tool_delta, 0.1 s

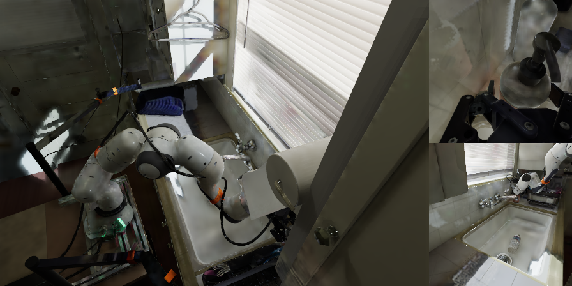R 336 1006 463, 62 63 -46, -59 0 -81, 85. Camera 1091, 0 70 72, 100 0 0

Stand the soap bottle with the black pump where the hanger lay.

R500501498499500501461
